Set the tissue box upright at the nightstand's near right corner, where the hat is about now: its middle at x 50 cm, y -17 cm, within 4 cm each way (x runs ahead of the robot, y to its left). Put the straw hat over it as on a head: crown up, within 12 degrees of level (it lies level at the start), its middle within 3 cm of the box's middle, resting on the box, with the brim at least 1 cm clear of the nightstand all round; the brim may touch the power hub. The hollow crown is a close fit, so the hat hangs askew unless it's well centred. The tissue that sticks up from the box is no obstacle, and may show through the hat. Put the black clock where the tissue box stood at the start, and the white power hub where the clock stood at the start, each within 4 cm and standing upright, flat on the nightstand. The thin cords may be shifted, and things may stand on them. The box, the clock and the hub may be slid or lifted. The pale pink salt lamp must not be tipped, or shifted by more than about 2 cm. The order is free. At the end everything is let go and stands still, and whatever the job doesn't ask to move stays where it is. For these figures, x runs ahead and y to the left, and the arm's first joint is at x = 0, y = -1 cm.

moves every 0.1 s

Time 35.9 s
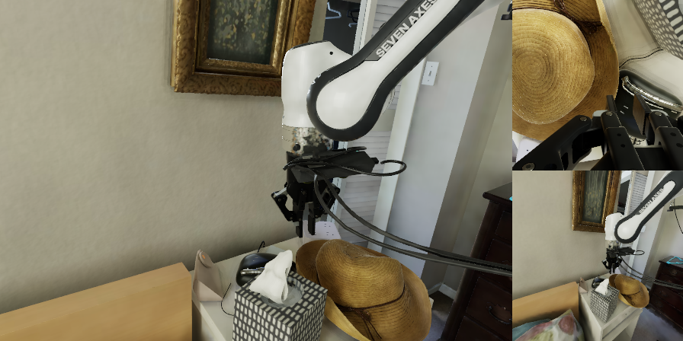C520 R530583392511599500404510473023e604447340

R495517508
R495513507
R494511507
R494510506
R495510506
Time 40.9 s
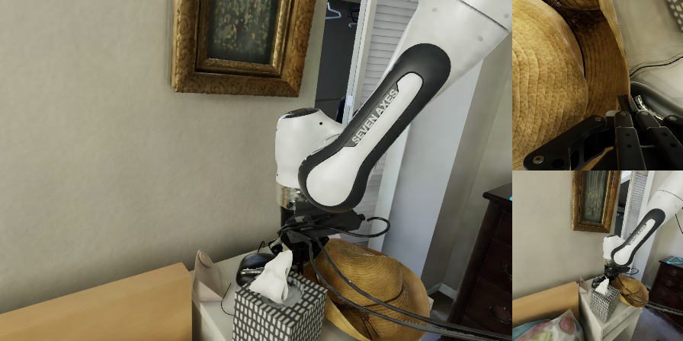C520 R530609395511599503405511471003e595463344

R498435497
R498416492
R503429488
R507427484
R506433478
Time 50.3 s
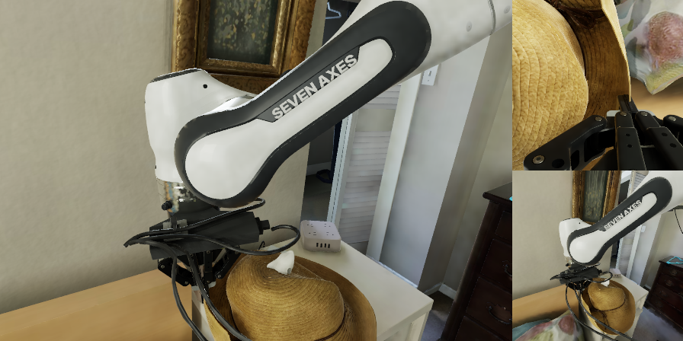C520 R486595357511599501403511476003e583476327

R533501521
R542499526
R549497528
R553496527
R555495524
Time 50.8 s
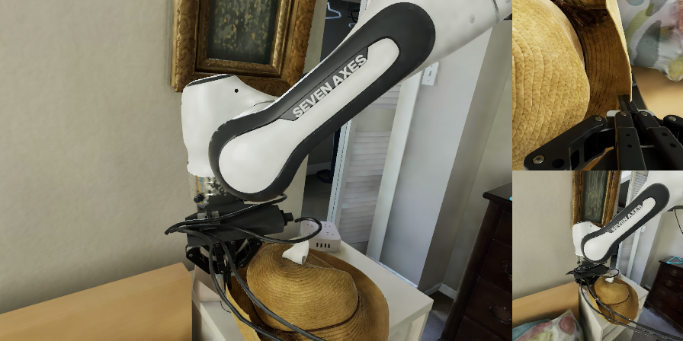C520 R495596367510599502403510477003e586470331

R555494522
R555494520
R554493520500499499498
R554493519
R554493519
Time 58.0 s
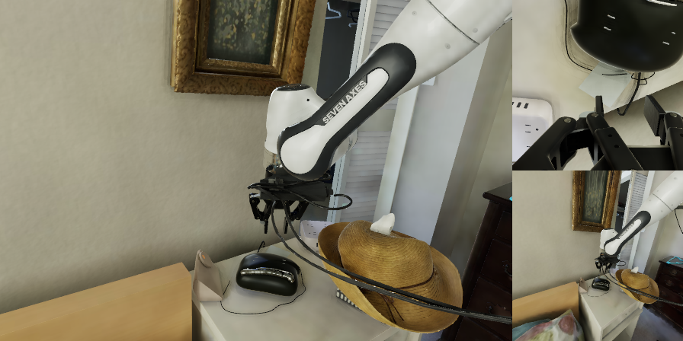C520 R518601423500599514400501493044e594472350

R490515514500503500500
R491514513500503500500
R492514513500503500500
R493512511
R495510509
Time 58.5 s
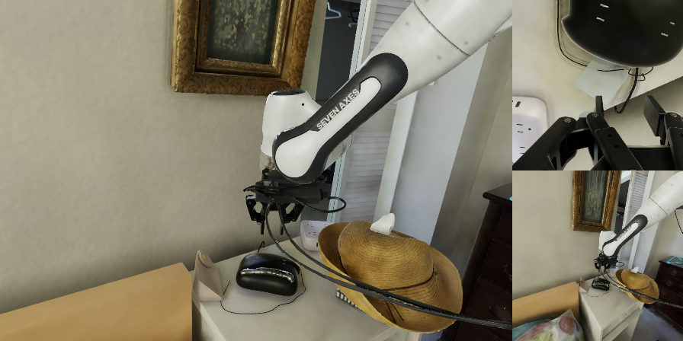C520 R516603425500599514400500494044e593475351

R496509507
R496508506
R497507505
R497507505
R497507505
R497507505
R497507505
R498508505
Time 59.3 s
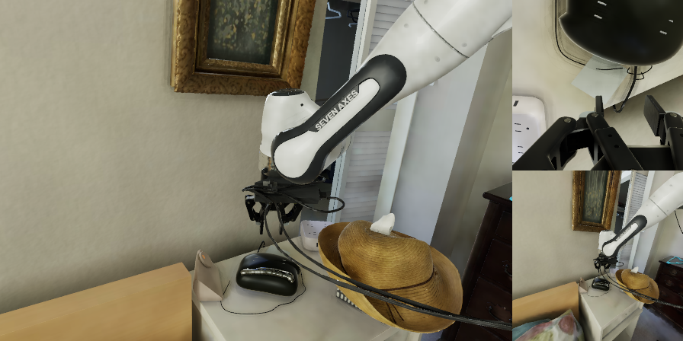C520 R516603426500599514400500495044e593476351

R498508505
R498507505
R497505505
R497504504
R497503504
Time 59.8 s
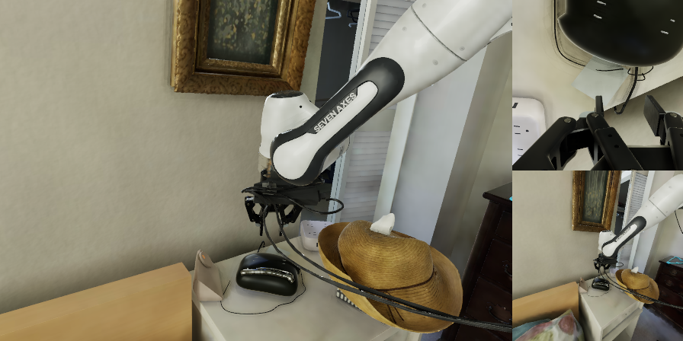C520 R516604426500599514400501495044e593477351

R498503504
R498504504
R498504504
R498504504
R498504504
R498504504
R498503503
R499503503
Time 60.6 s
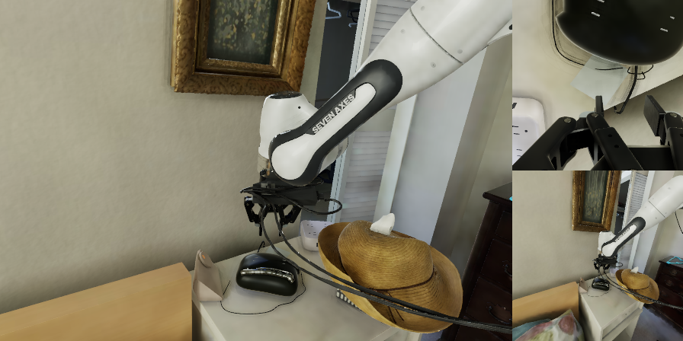C520 R516605426500599514400501496044e593479351

R499501502
hold
hold
hold
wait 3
R499514500
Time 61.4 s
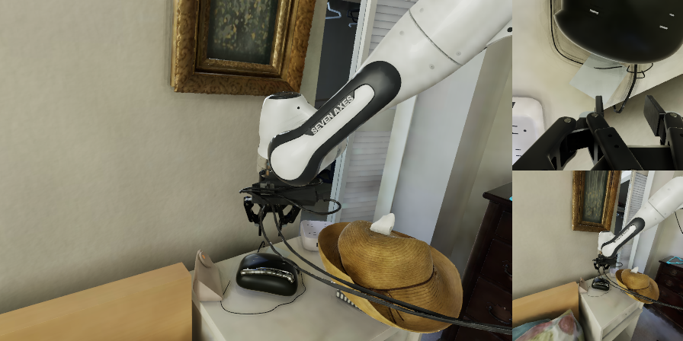C520 R515605427500599514400501496044e592480352

R497527501500499500500
R495540501500498500500
R493547502
R492540501
R492530500
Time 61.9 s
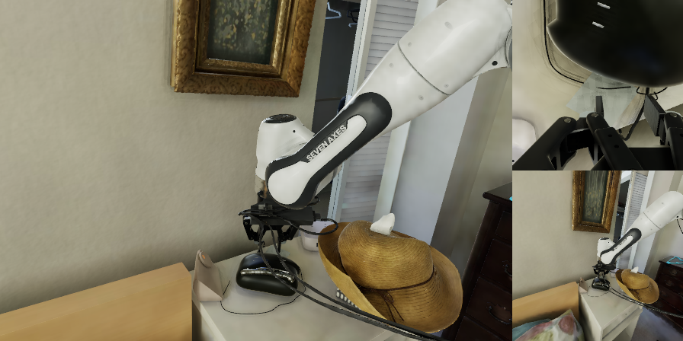C520 R516618426502599513400503495044e591489352

R492516494501498503500
R492505488501499503500
R494499477501499503500
R497497468
R501497459
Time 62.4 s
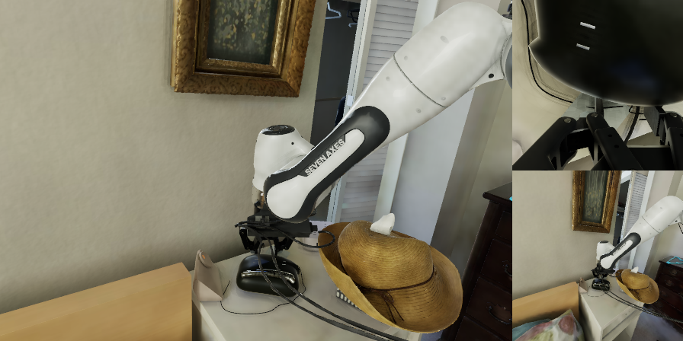C520 R513622422500599514400501494044e590492351

R506496453
R509494451
R512492451
R514491452
R515490452
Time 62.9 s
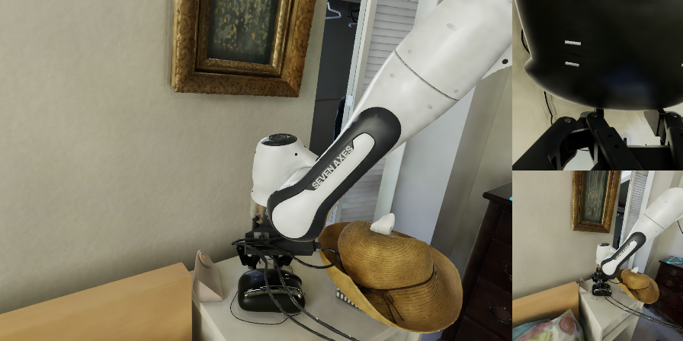C520 R513623408500599514400501494044e587486345

R515490452
R515490452
R515490452
R515491451
R514491462
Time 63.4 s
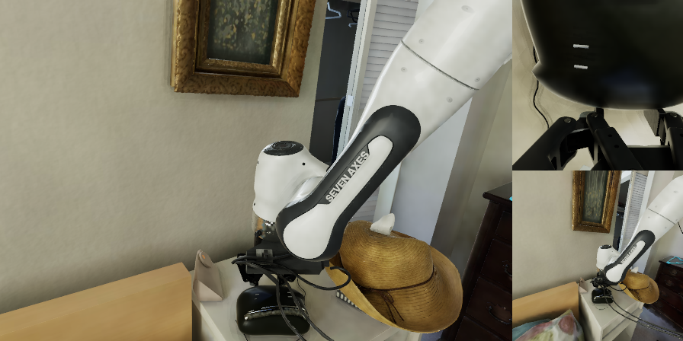C520 R514623394500599514400501494044e585480338

R514491466
R514491469
R513491470
R512491474
R511492474
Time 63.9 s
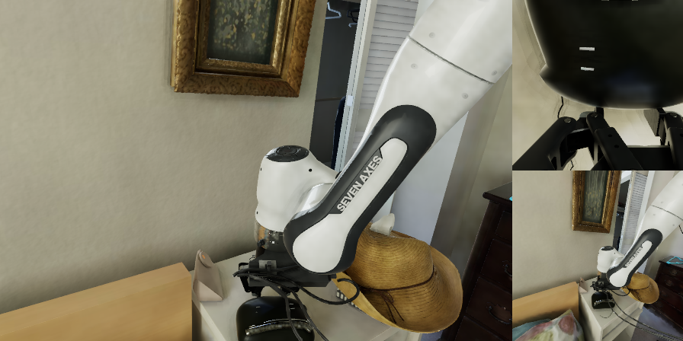C520 R515622386500599514400501494044e585477334

R511492476
R511492478
R510492479
R510492480
R509492480
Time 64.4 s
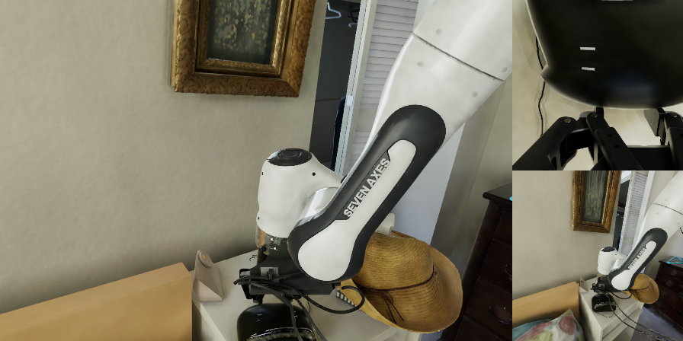C520 R516622382501599514400501494044e584475331

R509492481
R509492483
R509492486
R508492489
R508492490
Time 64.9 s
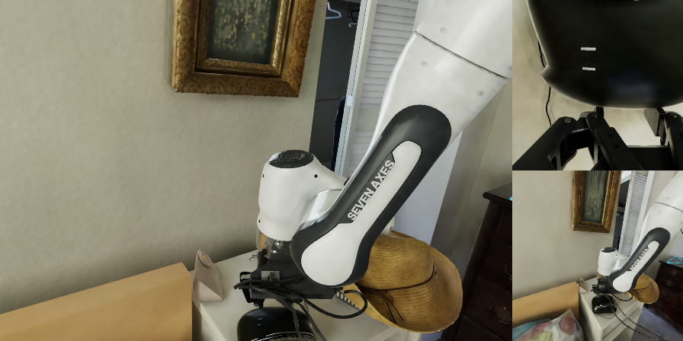C520 R516622380501599514400501494044e584474330

R508492490
R508492490
R508492490
R508492490
R508492490
R509493491
R510496493
R509500495
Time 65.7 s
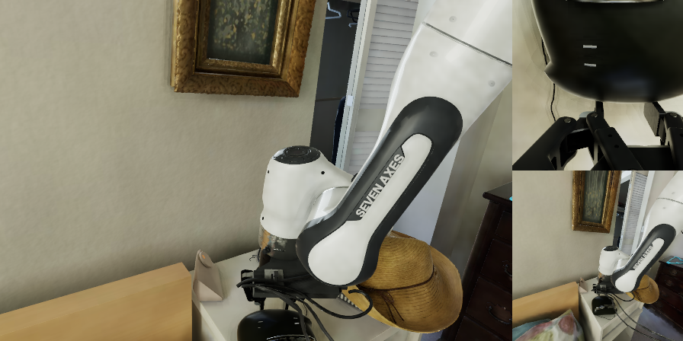C520 R517620378499599515400500494044e585471329

R508502498
R505504500
R503504501
R501504502
R501504502
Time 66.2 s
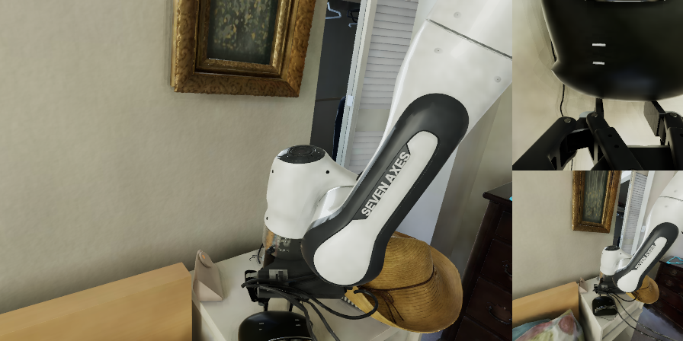C520 R518619377499599514400500494044e585470328

R500504502
R500504502
R500504502
R500504502
R500504502
R500504502
R500504502
R499498507
R499492513
R505472523499504500500
R511451530499509501500
R517434534498513501500
R523424533497515501500
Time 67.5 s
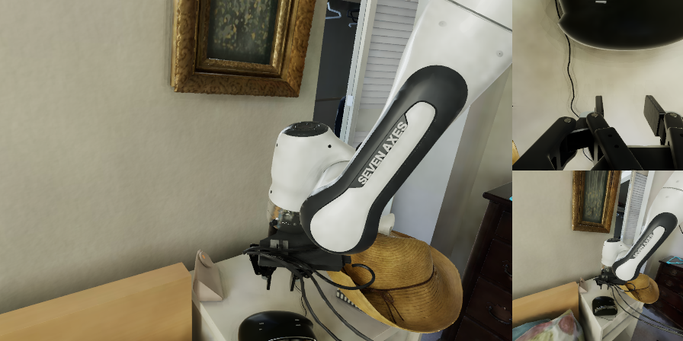C520 R520608387499599516400498503044e588464330

R528425531496516501500
R531430530496516501500
R532448531497515501500
R531464533497514501500
R528478532498512501500
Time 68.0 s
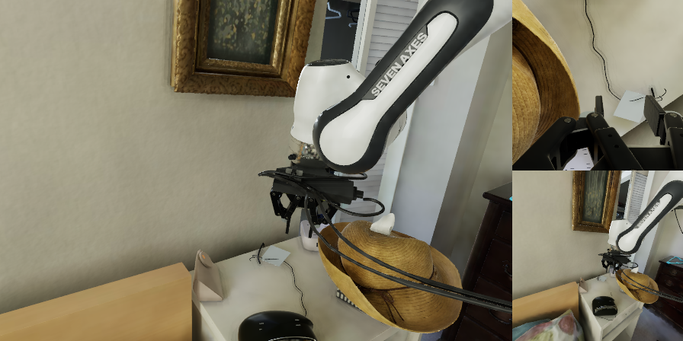C520 R530587402499599515402496521044e598449333

R526489534498511502507
R524494536498511502507
R523496538499511502505
R517496531499508502500
R515497533500508502500
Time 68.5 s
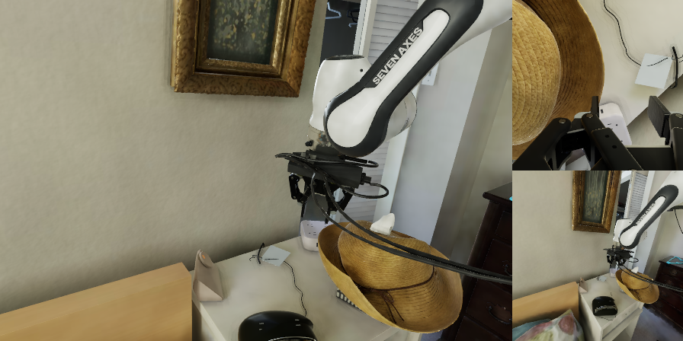C520 R540586414500599514406495535051e601448338

R514497536500508503500
R515497542500509503500
R510497537500507503500
R510500540500507503508
R510503542500508503508
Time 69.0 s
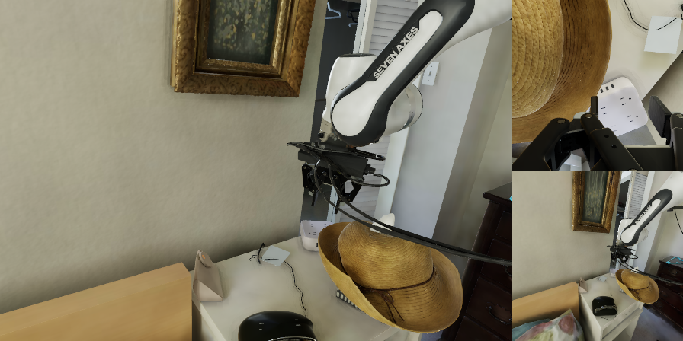C520 R548584426498599514412492546056e604449343

R512505546500508502506
R508506539501506502500
R509511540500506501504
R509516541499507501500
R511520545498508501500
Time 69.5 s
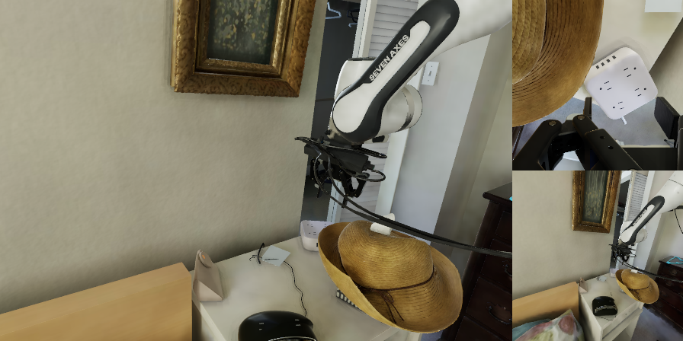C520 R555586438498599515418490556063e605452349

R507517537498505500500
R507522536498505500506
R505526535497506500506
R505529536497507501505
R503527533497506501500
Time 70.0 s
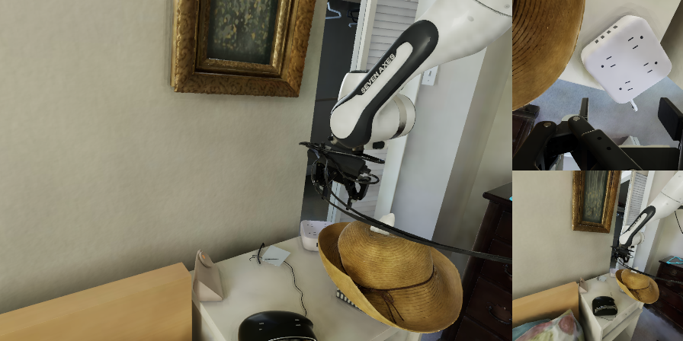C520 R561593449500599513423491563069e604460356

R503526531497505501506
R501523528497505501506
R499520525497505501505
R498518522497504501500
R497516519498504501500
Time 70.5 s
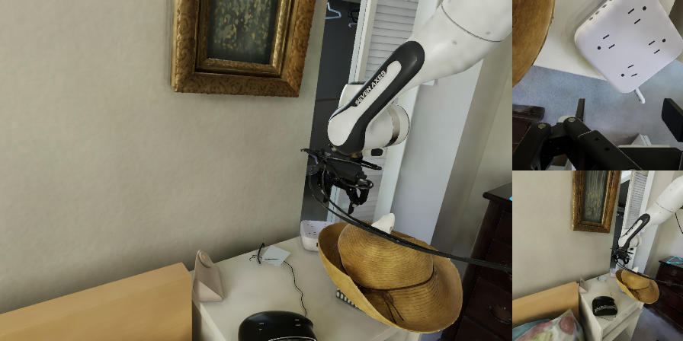C520 R565600456501599512427493568075e605468361

R496514517498503502500
R496512515498503502500
R496511514498502501500
R497510514498502501500
R497510513498502501500
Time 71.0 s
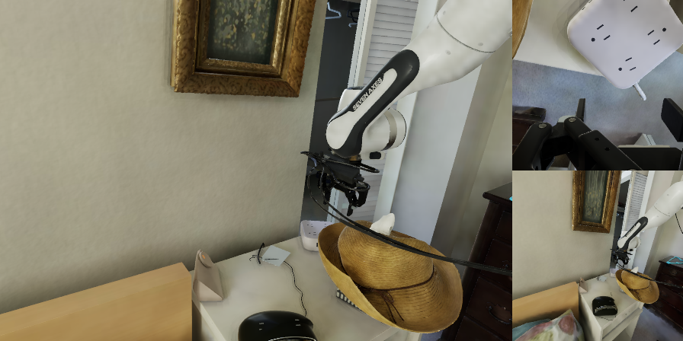C520 R566603460501599511429493570074e605472363

R497509512498502501500
R496508510498502501500
R495506508
R495505506
R495504506
